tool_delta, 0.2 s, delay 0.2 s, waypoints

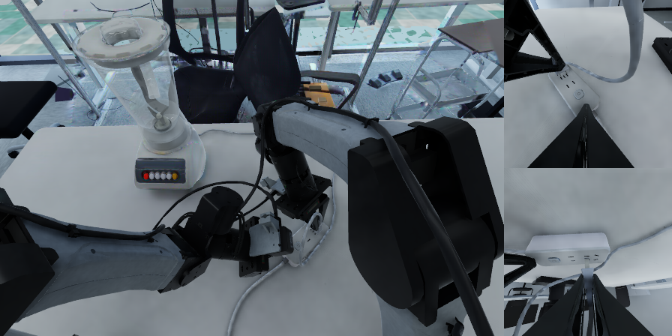R 124 465 194, 39 85 -36, 74 -5 67, 13. L 57 493 144, 86 51 4, 3 2 -100, 0. Camera 536, -2 81 59, 100 2 0

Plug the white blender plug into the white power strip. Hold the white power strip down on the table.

R501501499500502501487 L488504503501496496500
